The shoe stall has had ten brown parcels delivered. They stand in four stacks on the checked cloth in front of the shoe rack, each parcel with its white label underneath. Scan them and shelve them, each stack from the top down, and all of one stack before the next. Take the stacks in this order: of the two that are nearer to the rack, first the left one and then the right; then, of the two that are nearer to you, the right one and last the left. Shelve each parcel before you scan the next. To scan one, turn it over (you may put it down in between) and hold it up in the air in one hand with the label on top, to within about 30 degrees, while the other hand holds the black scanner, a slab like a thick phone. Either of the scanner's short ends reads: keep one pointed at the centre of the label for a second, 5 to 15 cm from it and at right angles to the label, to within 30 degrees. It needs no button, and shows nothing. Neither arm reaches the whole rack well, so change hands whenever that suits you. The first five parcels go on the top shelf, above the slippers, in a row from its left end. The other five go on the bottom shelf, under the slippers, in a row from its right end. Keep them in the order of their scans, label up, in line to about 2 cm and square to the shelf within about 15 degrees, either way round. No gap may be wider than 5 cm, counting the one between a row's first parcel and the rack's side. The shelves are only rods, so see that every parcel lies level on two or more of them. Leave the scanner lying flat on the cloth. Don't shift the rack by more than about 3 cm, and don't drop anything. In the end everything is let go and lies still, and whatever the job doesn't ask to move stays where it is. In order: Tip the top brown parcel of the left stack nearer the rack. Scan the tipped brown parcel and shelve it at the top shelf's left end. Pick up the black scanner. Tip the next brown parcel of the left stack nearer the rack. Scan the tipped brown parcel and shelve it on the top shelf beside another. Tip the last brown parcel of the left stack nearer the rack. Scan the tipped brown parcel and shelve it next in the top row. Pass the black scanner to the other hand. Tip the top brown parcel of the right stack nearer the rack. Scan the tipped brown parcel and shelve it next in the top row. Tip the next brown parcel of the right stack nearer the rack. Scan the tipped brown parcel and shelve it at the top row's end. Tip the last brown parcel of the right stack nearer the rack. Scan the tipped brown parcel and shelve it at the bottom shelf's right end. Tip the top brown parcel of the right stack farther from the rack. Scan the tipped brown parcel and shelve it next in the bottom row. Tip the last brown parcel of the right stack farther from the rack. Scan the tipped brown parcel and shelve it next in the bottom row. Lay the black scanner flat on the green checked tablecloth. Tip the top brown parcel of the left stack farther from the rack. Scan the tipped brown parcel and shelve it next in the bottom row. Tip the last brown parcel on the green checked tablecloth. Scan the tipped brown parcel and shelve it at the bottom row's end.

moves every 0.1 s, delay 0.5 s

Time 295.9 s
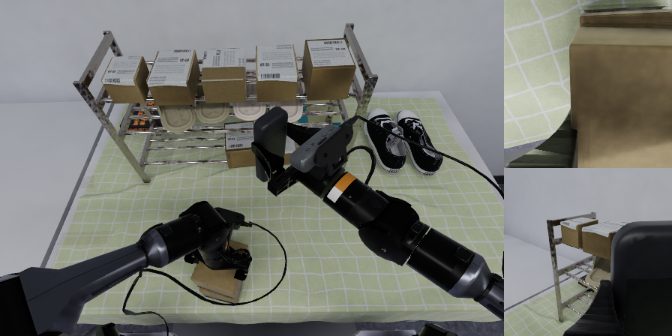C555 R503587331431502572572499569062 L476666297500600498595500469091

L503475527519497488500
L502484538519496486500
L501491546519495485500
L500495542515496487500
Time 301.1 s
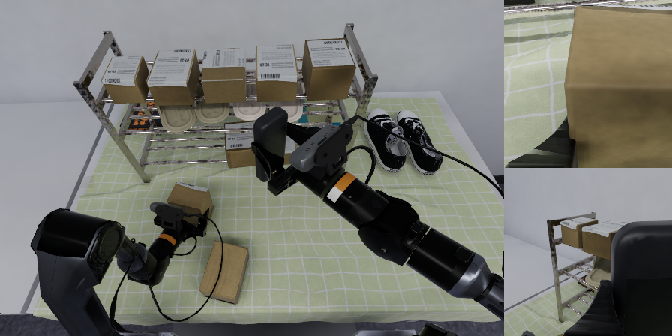C555 R503587331431502572572499569062 L449682344524540588596500473092

L501499501500500500505
L502487507506500499500
L503482511508500498500
L503483511508500498500
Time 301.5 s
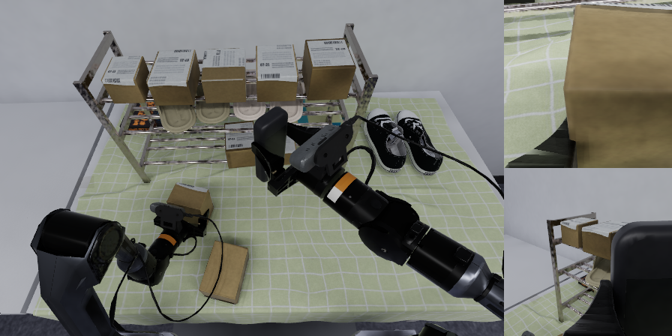C555 R503587331431502572572499569062 L449683344524541588596500473095

L503484509505500499500
L502487507501500500500
L501490504494500501500
L501493502488500503500
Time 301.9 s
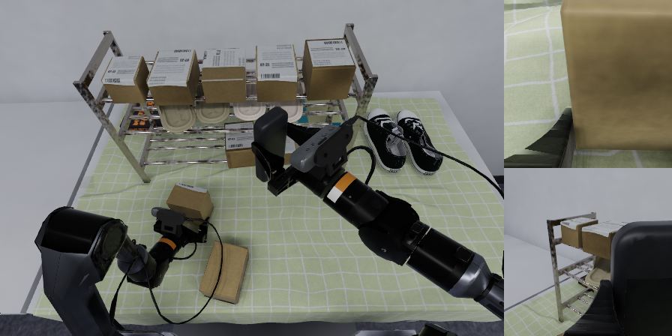C555 R503587331431502572572499569062 L448687341523548585597500474099

L501492500484501504500
L501491499482501504500
L500493499481500504500
L500495498480500505500
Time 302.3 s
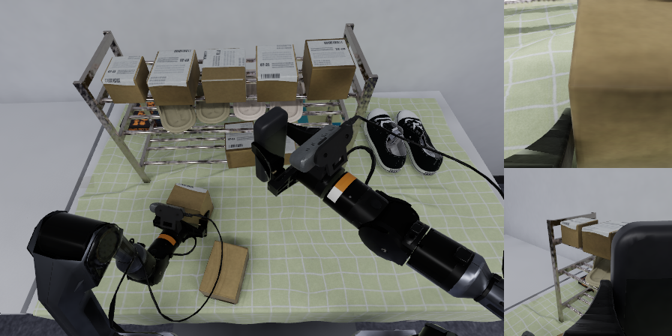C555 R503587331431502572572499569062 L449682344523544587597500474099

L500500498478500505500
L500502497476500506500
L500502496475500506500
L499502493475501506500
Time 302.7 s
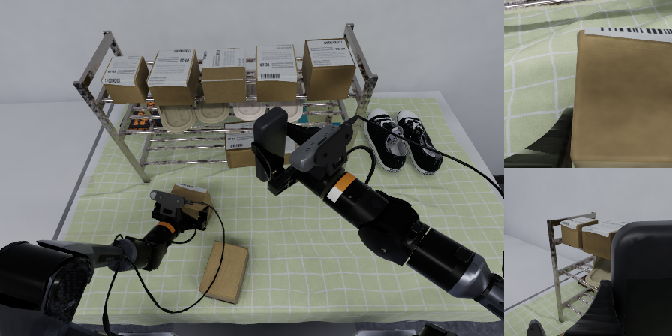C555 R503587331431502572572499569062 L449678345521558579597500474099

L499502492475500506500
L499504492475501506500
L499507492474500507500
L499509492474501507500
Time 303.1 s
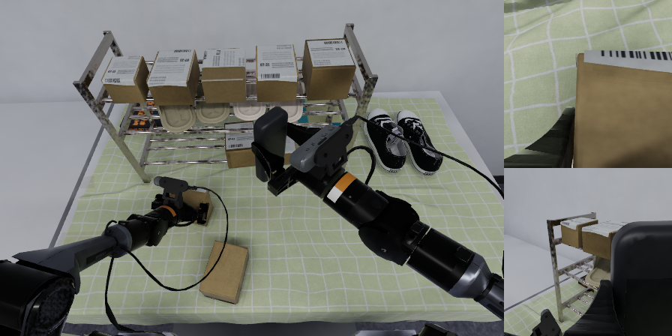C555 R503587331431502572572499569062 L449677346517576563597499475099

L499509491474500507500
L500508491474501507500
L500507491474501507500
L500506491475501506500
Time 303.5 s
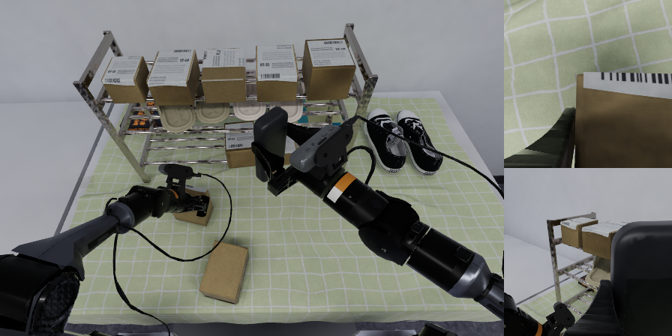C555 R503587331431502572572499569062 L449675346512590542597499475099

L499506490479501505500
L499505490484501504500
L499504491490501503472
L499503492493501502472
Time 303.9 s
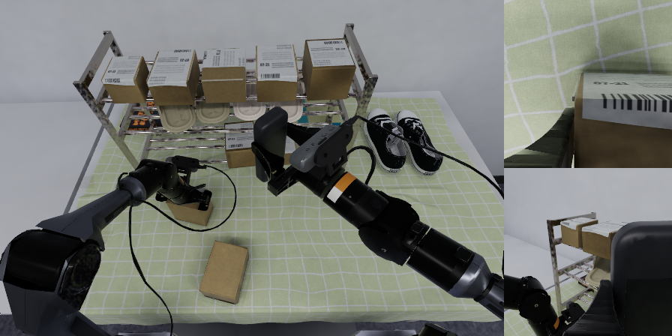C555 R503587331431502572572499569062 L449676346506598518597499475099

L499502493495501502482
L499502494496500502484
L499502494496501502484
L500502494497501501484
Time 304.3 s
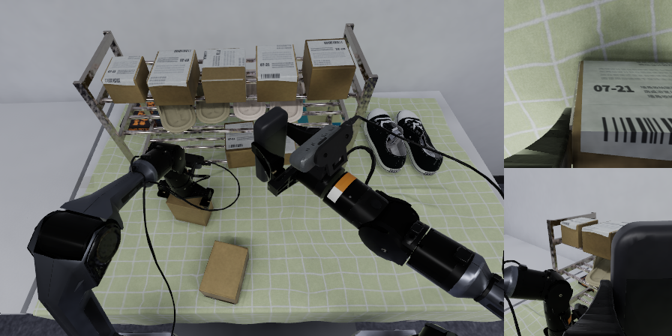C555 R503587331431502572572499569062 L449677345502600502597499475090

L500502495
L500502496
L500502497
L500502498
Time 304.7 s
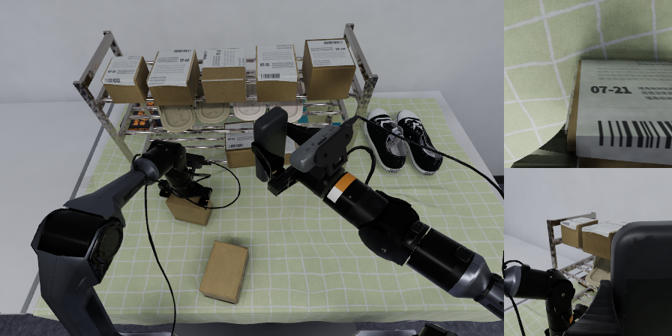C555 R503587331431502572572499569062 L449677345502600501597499475088

L500502498
L500501498
L500501499
hold
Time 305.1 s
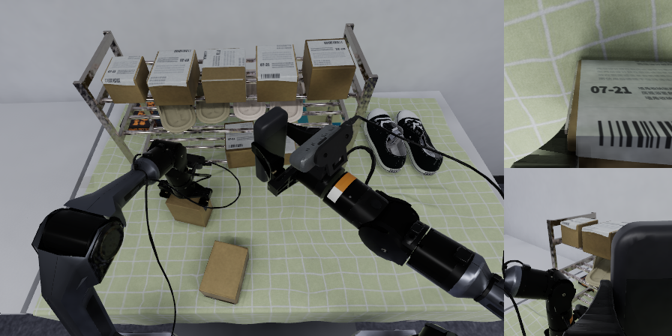C555 R503587331431502572572499569062 L449677344501600499597499475088

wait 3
L500496499502500500490
L500490500504500499490
L500480501510500498490
L501470504516500496490
L504469509522500495490
L507470516528501493490
L510478518530502493490
L511484518530502492490
L511484516530502492490
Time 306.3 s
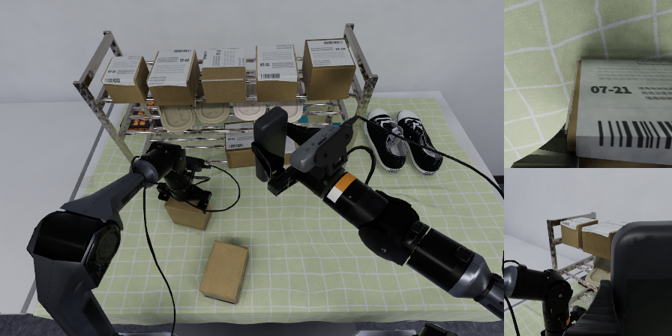C555 R503587331431502572572499569062 L449675340501600500597499474088

L511482515531502492490
L511478513531502491490
L511475512532502491490
R494498503 L510472509532502490490
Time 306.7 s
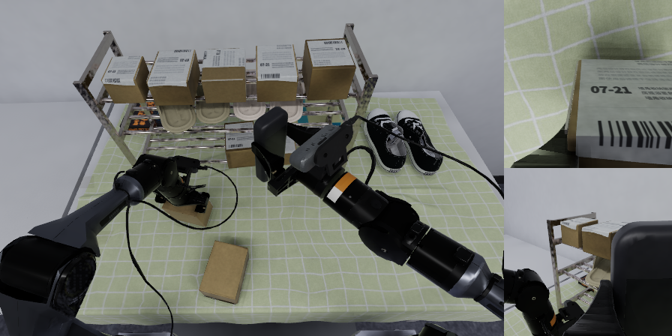C555 R503587331431502572572499569062 L450672341507597523596499472088

R488497506 L510470507532502490490
R476494510500497500490 L510468510531502490490
R466491512499496501490 L511467514530502490490
R470492510499496501490 L510468516525502492490
